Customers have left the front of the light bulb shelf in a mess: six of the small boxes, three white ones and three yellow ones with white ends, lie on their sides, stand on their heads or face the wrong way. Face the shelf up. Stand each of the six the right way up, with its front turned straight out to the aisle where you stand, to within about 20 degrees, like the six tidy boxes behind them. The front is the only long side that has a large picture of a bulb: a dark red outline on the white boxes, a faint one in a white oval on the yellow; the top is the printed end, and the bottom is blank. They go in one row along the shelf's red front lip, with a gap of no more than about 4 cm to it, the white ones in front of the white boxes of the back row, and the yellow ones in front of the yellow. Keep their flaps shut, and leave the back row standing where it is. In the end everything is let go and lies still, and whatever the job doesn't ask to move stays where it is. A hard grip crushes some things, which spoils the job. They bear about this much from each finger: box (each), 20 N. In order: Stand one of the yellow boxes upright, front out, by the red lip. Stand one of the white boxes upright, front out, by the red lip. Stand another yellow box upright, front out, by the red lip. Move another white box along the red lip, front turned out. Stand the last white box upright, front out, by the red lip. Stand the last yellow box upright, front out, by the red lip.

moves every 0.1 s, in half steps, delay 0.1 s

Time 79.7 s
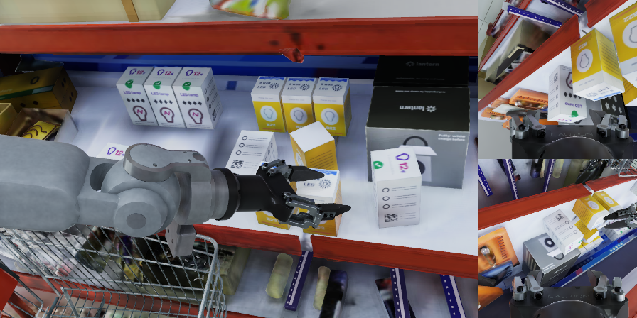C543 R554618353471542586418442501070e577556203 L511639384582548531465499594076e369564351

L519502547502532499500
L520506544500532500500
L519506540500528500500
L514506536502518499500e530516513
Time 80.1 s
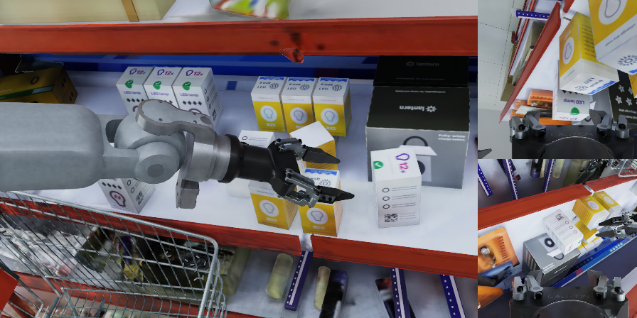C543 R554618353471542586418442501070e577556203 L516639390588547510489500599076e374564353

L513510524500512500500e523518510
L516508512500508500500
L517504510500506500500
L514504507499506498500
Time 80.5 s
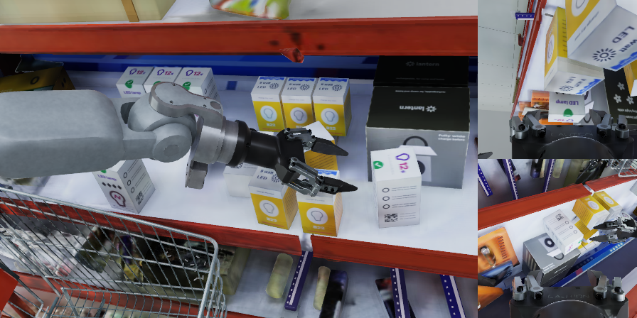C543 R554618353471542586418442501070e577556203 L518641393588548504496500600076e379566355

L514506507499506498500
L512508507500506500500
L512504505
L507502504
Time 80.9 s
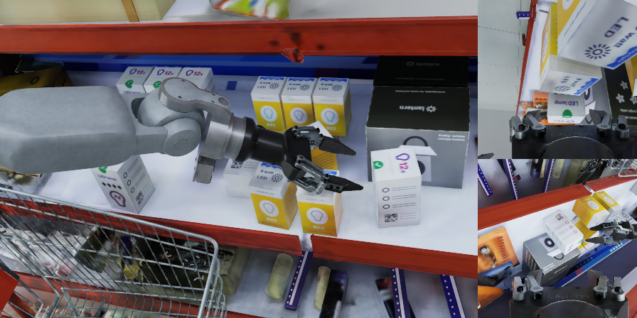C543 R554618353471542586418442501070e577556203 L520642394588547501499500600076e382567356

L504502499
hold
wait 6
L516510500500504500505
L529516500500504500505
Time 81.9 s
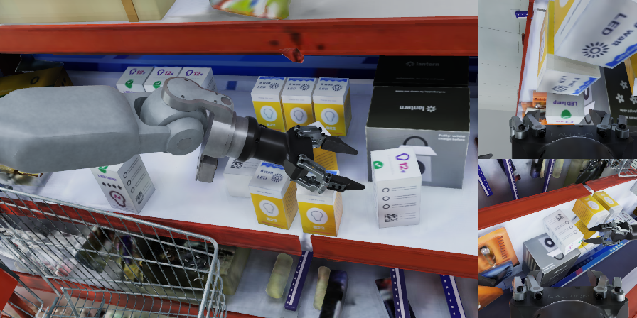C543 R554618353471542586418442501070e577556203 L522643394588547499501500600077e384568357

L530518502
L516508504500502500500
L514508505
L514508505
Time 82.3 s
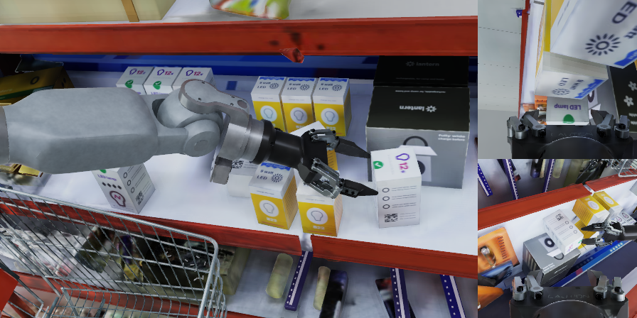C543 R554618353471542586418442501070e577556203 L526646394588547498502500600080e389570358

L515508500
L513506503
L513506503
L513508503
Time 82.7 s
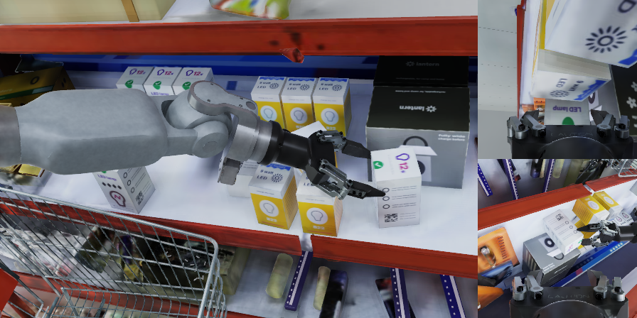C543 R554618353471542586418442501070e577556203 L529647394588547497503500600080e392571358

L513506503
L509502504
L503500503
hold
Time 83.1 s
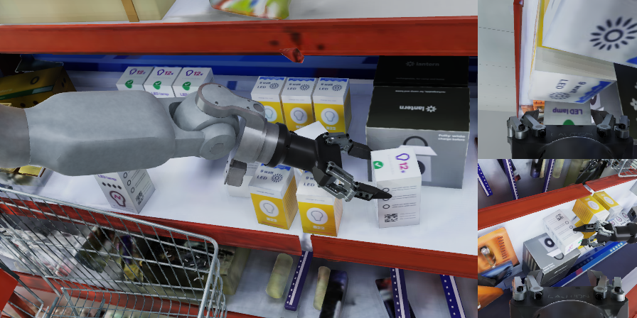C543 R554618353471542586418442501070e577556203 L531648394588547497503500600080e394572359

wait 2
L501500502500498500495
L501500502500498500495
L500500500500500500491
L500500500500500500491
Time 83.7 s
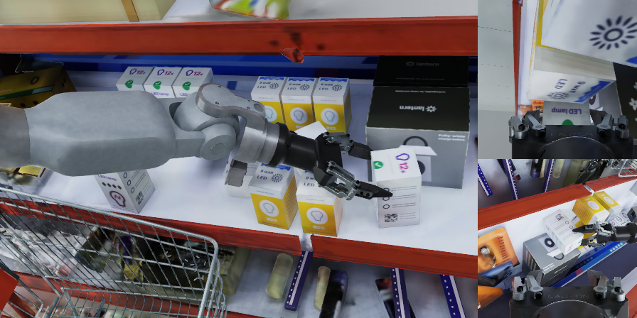C543 R554618353471542586418442501070e577556203 L531648394588547498502500600075e394572359

L500500500500498500491
L500500500500498500491
L500500500500500500491
L501500502500500500491
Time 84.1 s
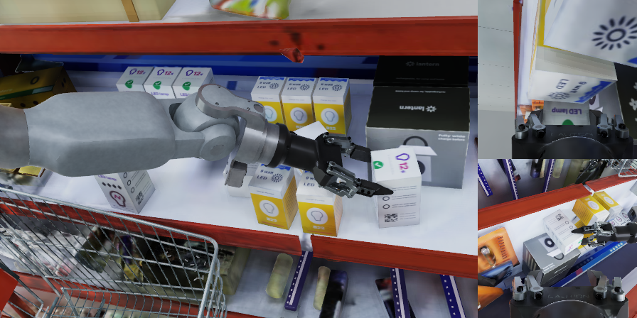C543 R554618353471542586418442501070e577556203 L531648394588547498502500600063e393571359

L499472502500500500491
L499444498500500500491
L502450499502500499495
L504480499502500499495
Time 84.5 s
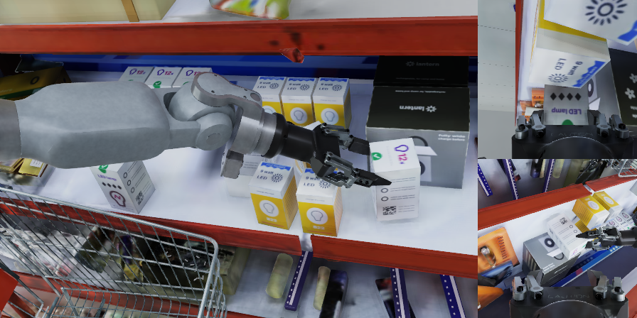C543 R554618353471542586418442501070e577556203 L531641394588547499502500600061e392569359

L499502498500500500495
L500500500500500500506
hold
hold
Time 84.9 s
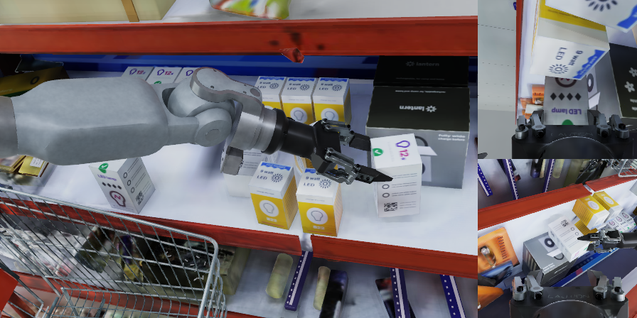C543 R554618353471542586418442501070e577556203 L531641394588548499502500600061e391567358

hold
R500500500500502500523 L492470494499496498500
R500500500500502500523 L484442488501490498500
R498498499500500500516 L484434488501492498500
R502498499500500500505 L482438478501492498500
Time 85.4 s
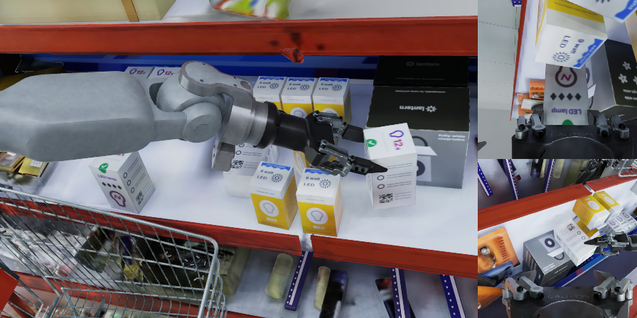C543 R554619353471542586418442501092e577556203 L528633393588547503497499600061e385563357

L474438482501488498500
L471432479501490498500
L485458481
L470468487499492498500e456498483
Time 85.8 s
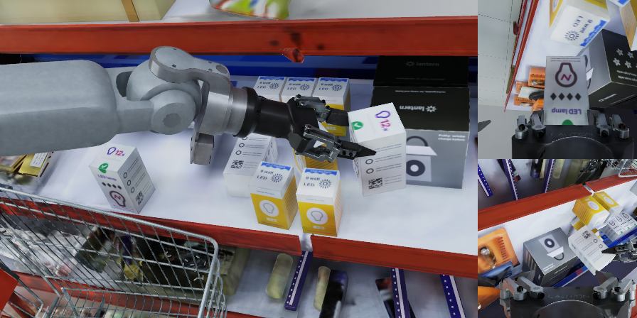C543 R553618353471542586418442501093e577556203 L523622391588546510489498599061e376558353

L448468491500488500500e439498475
L440458491499486498500
L468472488499492498500
L462484491500494500500
